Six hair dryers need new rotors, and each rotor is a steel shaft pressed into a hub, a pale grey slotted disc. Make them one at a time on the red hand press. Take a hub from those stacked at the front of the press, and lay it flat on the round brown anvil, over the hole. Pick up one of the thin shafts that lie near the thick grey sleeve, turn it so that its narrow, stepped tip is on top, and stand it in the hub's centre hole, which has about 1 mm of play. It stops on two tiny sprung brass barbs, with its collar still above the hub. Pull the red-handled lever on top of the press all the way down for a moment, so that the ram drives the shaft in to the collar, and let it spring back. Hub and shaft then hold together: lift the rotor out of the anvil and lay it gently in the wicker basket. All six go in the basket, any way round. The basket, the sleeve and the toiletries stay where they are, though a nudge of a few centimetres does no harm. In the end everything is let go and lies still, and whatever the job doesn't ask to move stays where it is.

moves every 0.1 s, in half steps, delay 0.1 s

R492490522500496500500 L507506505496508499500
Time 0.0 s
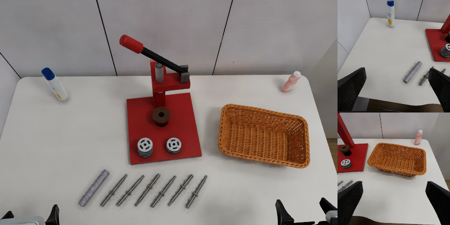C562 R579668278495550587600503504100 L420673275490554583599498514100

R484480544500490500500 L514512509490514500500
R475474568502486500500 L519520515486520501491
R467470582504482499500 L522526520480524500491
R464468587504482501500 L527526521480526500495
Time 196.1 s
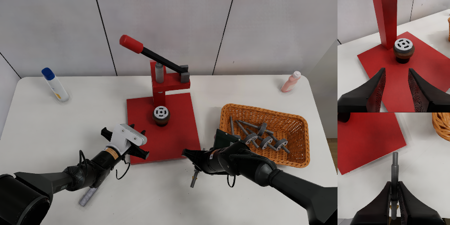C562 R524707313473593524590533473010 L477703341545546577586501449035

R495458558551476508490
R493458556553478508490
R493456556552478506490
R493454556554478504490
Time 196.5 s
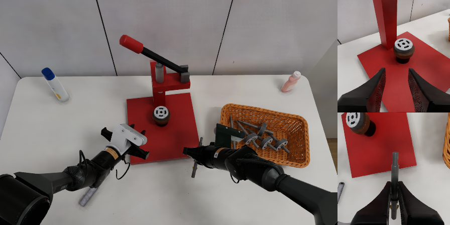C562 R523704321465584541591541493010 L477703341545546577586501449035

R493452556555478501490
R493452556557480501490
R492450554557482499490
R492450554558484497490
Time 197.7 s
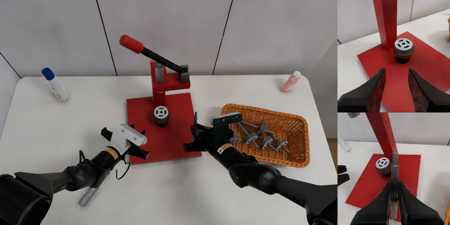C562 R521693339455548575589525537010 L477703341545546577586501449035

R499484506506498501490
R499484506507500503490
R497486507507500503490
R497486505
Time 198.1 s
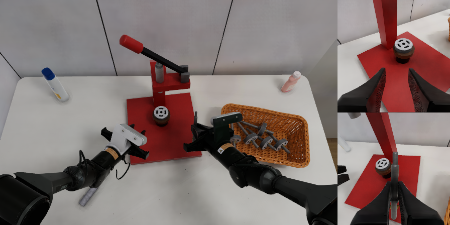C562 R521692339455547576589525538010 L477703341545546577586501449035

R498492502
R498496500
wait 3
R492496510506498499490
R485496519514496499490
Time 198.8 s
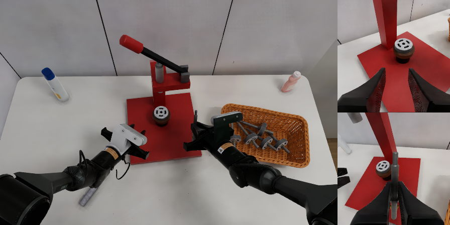C562 R521691340454545576589525539010 L477703341545546577586501449035

R470496536524492499490
R459496549533488500490
R450492555540484498490
R448490557542484498490
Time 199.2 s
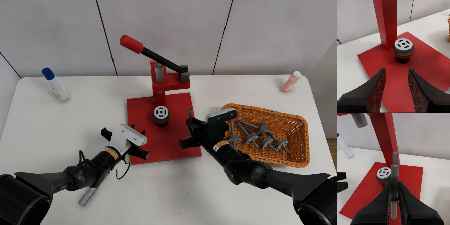C562 R517692345451536579587519545010 L477703341545546577586501449035

R446490559545484499490
R445490562545484499490
R461492542531490500490
R462492534520492500490
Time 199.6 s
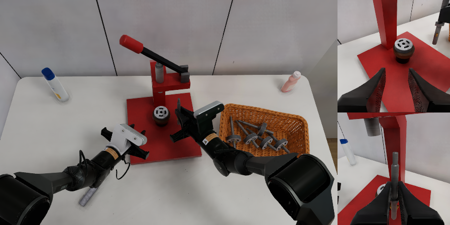C562 R508691354444518581583507556010 L477703341545546577586501449035

R463494528512496500490
R459496529510496500490
R462498524508496500490
R472500516506498501490
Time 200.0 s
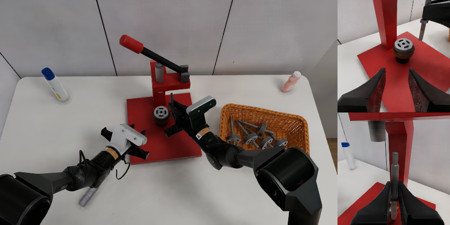C562 R503691360442512581581502558010 L477703341545546577586501449035

R478500512
R480500510
R478498511
R480500512
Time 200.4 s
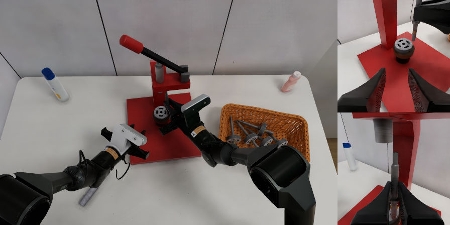C562 R499691361441510580581501559010 L477703341545546577586501449035

R482502512
R482506512
R485506509
R489506506
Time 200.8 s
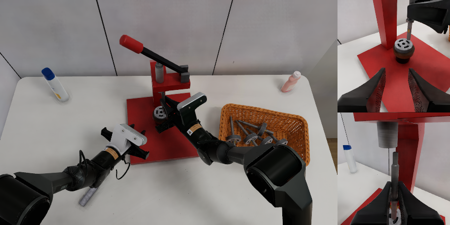C562 R496690363441509580581501559010 L477703341545546577586501449035

R494506503
R496506503
R496506503
R496506503
R498504502
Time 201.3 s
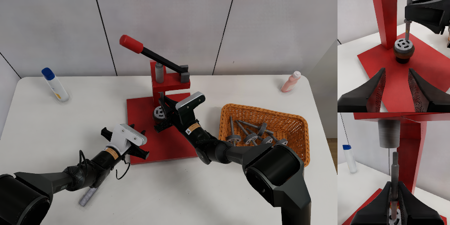C562 R496691363441509580581501559010 L477703341545546577586501449035

hold
hold
hold
hold
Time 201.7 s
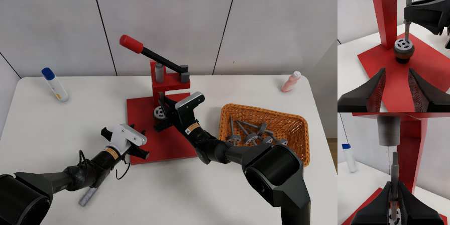C562 R496691363441510580581501559010 L477703341545546577586501449035

R494504501498500500490
R490508502496500499490
R492508502
R494508501
R494510501
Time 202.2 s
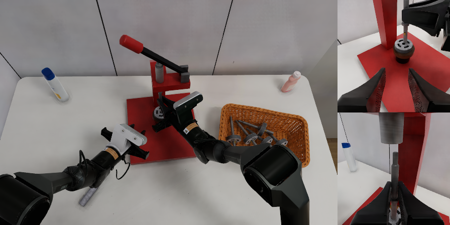C562 R494692364442511580581502559010 L477703341545546577586501449035

R496512501
R498512500
R500508500
R500512500502500502490
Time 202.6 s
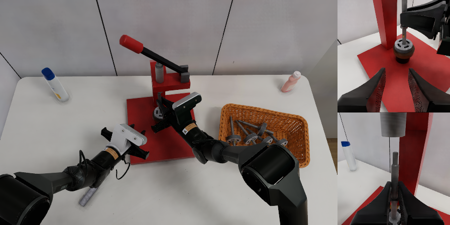C562 R494693364442512580581502559010 L477703341545546577586501449035

R502516500503500504490
R504516497
R504508497505500505490
R505504495507500507490
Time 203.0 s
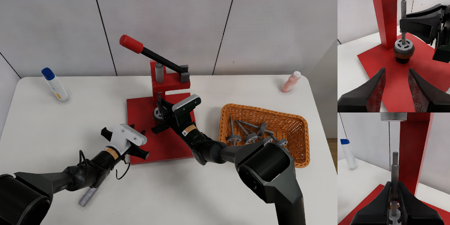C562 R494696364442511580581502559010 L477703341545546577586501449035

R507508495505500505490
R509512494505500505490
R509516494
R509518496
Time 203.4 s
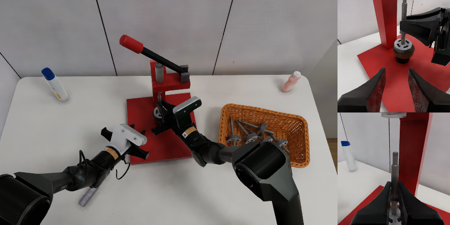C562 R494697364441507581581502559010 L477703341545546577586501449035

R509514496501500504490
R507510496
R507504495
R505502495
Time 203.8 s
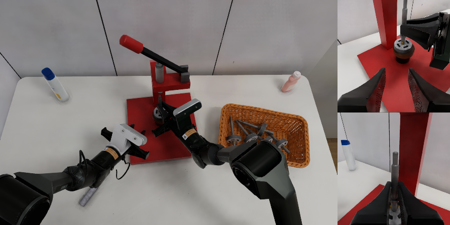C562 R494699363441506581581502559010 L477703341545546577586501449035

R505502495
R506502497
R506502497
R504502497
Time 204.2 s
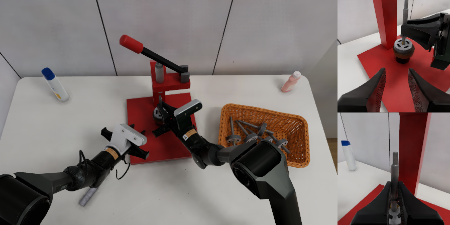C562 R494699363442506581581502558010 L477703341545546577586501449035

hold
hold
hold
hold
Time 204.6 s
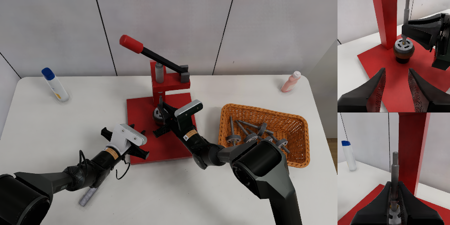C562 R494699363441505581581503559010 L477703341545546577586501449035

R500500500500500500520 L502476502504500497500
R500500500500500500520 L503452506509500494500
R500500500500500500516 L504428507513500491493
L506414509515500491493
L508408511515498491500
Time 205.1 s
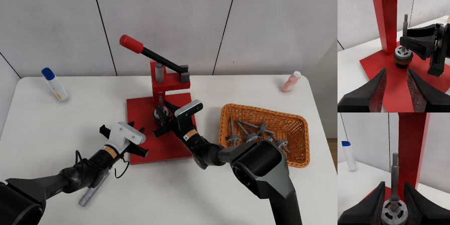C562 R495699363441505581581503559029 L477696342546542578586501449030

R508500488 L509404515517498491495
R516500478 L507404515517498491495
R522496469 L509402513517500491500
R516492478 L508430509511500494500
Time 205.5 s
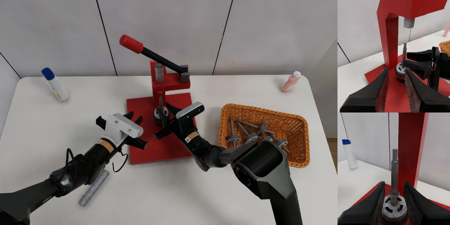C562 R496700361441506581581503559029 L478682344547533582587501450024

R522494475497500494500 L510430508511500494495
R529498470490500490500 L512424508513500491495
R537504462485500487500 L512408510517500491500
R527508472487500488500 L510426508513498491500
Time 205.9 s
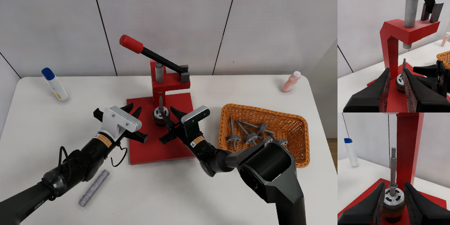C562 R500699356442510581581503558029 L478670345547526584587501451020

R515508483490500492500 L510426508513498491494
R507506493493500493500 L510420508513500493494
R507506493495498493500 L510408508515500493500
R505506495495500495500 L509428506513500493500
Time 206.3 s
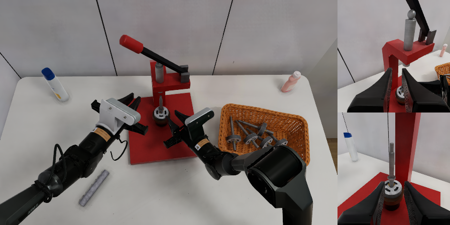C562 R503700353442516580581502558029 L479659347547518586588501452014

R505506495497500494500 L509426506513500493495
R505506495495500495500 L509420506513500493495
R507504493495500495500 L510404508515500491500
R505504495495500495500 L509426504513500493500
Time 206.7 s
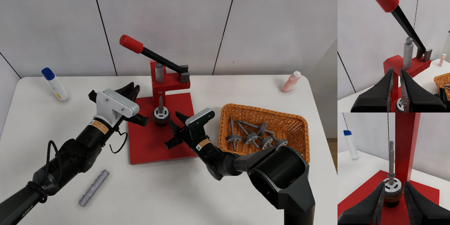C562 R504700352442518580581502558029 L480647349547511587588501452010

R505506495497500494500 L509426504513500493500
R505506495495500495500 L509420506513500491500
R507506495495500495500 L511406506517500491500
R505504495497500494500 L509426504513500491500
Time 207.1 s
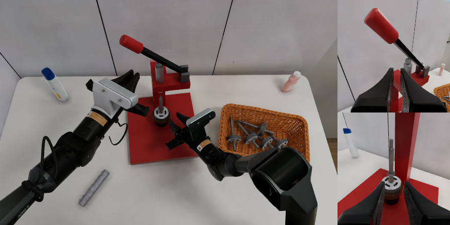C562 R505700351442520579581502558029 L481636350547504588588501453010

R507506495497500494500 L509426504513500493495
R507506495495500495500 L510420508513498493495
R507506495495500493500 L512406510515498491500
R505506495497500494500 L512430508511500494500
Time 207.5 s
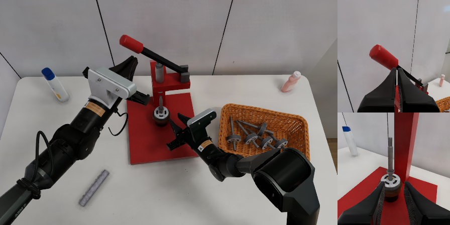C562 R506701351443522579581502558029 L482623351546495588589501454001

R505506495497498494500 L524456530507500496496
R507506493497498494500 L537472554504502497500
R507504493495500493500 L544476567
R507506493495500493500 L513510555498496500500
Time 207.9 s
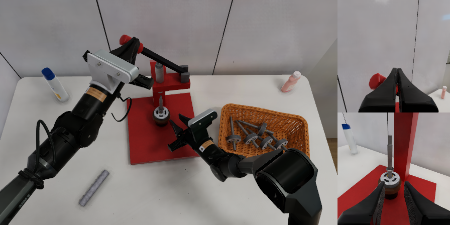C562 R507701350443524578581502558029 L485613356546488588589500454000

R509506492495500493500 L477542537494492503500
R509506492495500493500 L466548523494490503500
R509506492495500493500 L458556514493490504500
R507506493495500493500 L445572513489488506500
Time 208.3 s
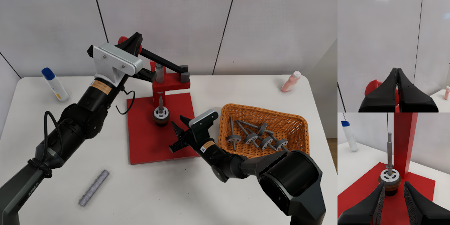C562 R508701349443527578581502558029 L484616360544490589589501455000

R507508495495500495500 L442576514485486507500
R509508494495500493505 L443584513485486505500
R509506492495500493505 L445590513483488505500
R507506493496500493500 L450584514485488505500
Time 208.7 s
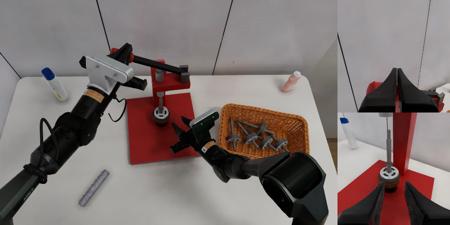C562 R509702348444530577581502558032 L477626360540495591592501460000

R507506493496500493500 L456590513483490505500
R509508492495500493500 L462594512485490505500
R509506492495500495500 L466590513485492505500
R509506492495500495500 L472596512485492505500
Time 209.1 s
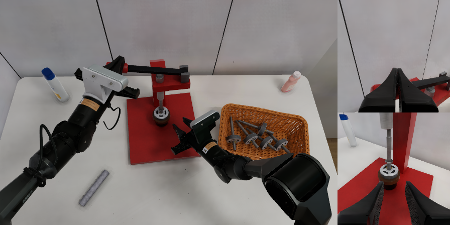C562 R510702347445533577581501558033 L472636360537501593593501463000

R509508492495500493500 L474616513481492506500
R507506493495500495500 L476612515479494506500
R509508492495500493500 L479622518477494507500
R511508492495500493500 L482634520473494507500
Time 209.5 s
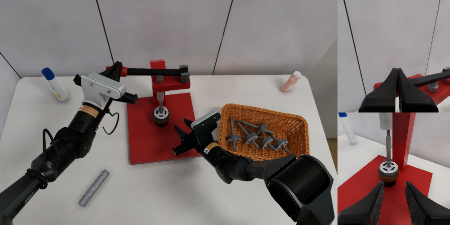C562 R511702346445535576581501558033 L470640359536498593593502464000

R511508492495500493500 L483626520473494507500
R509506492495498493500 L489598514476496505500
R509506492495498493500 L492564512484496503500
R507506493495498493500 L492546510488496502500
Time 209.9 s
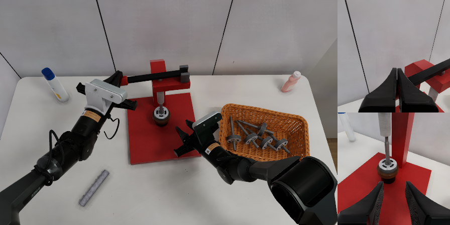C562 R512703345446538575581500558033 L468651360534506594594501465000

R507506493495500495500 L489530498486496503500
R507506493495500495500 L485514487486496503500
R507506493495500495500 L478492470486498503514
R507506495495500495500 L475470456491498504508
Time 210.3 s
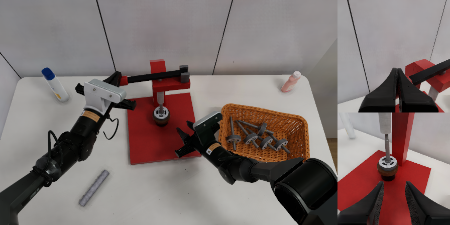C562 R513703344447540574581500558033 L467651359533508594594500467001

R505506495 L479462457493498504500
R505506495 L481464457494498503525
R505506495 L484472458493500504527
R505504495497500496500 L486476460494500501515
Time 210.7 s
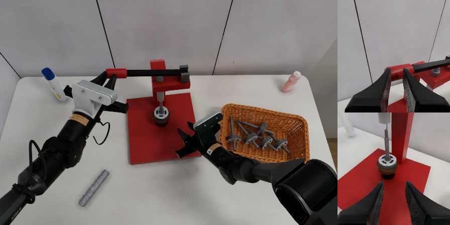C562 R513704344447542574581500558033 L463644353532510594595501468025

R504504497 L489474465
R504502497 L493466473
R504504497 L493464477504500499517
R503504495497500494500 L494468481504500499517
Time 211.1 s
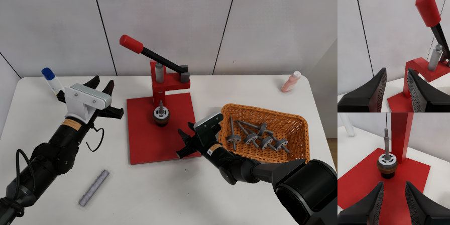C562 R514704343447542574581500558033 L461642348532514594595500468036

R503504495 L497468482504500499509
R504502497 L497468482
R502502500 L497466482
R502502498 L498466482506502499500
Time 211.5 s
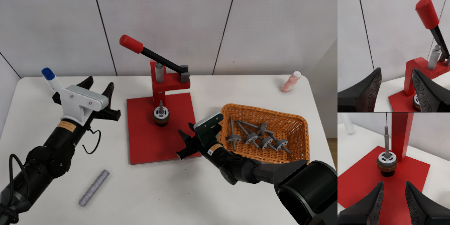C562 R514704343448544573581499558033 L460641346531515594595500469049

L501468485506502499500
L502472489506502499500
L503474493506500499500
L503474495506500499500
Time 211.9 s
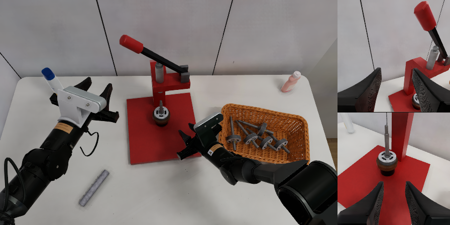C562 R514704343448544573581499559033 L459640344531516594595500469049

L503474495508502498500
L505474495508502498500
L506476497506502497500
L504482497
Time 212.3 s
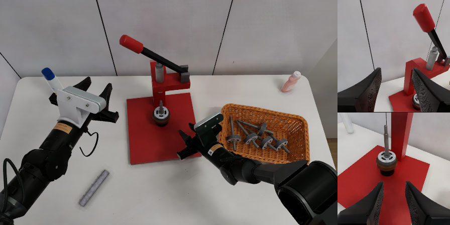C562 R515704343448544573581499558033 L459638344531514594595501468049

L500488500
hold
hold
hold
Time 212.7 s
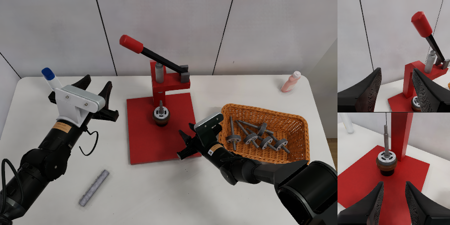C562 R515704343448544573581499558033 L460636344532513594595500468049

hold
R486500511503504504500
R474502523509510506500
R451504540517518513500
R436500556526526517500
R448496547521522514500
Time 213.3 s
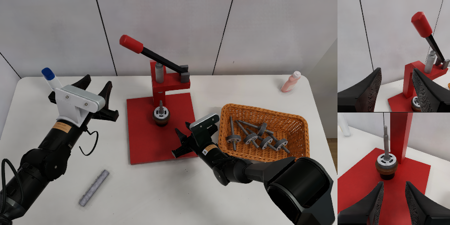C562 R510706346452540578585499553033 L460636344532513594595500468049

R448494549523522514500
R443496554523524516500
R450498547521520514500
R455496552518516511493
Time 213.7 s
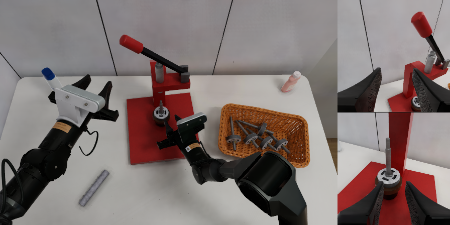C562 R502707354460528587591500542033 L460636344532513594595500468049

R459494561514512507493
R465492562511506506488
R474492552507502503491
R483500530502500502476
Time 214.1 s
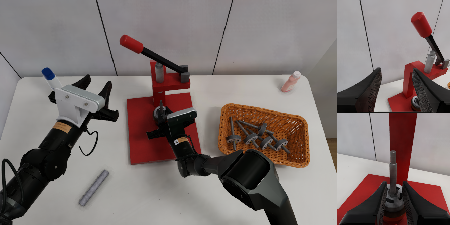C562 R495706362464519591593502536022 L460636344532513594595500468049

R491502518502500500480
R495504507500500500491
R497504507500500500490
R497504507500500500490
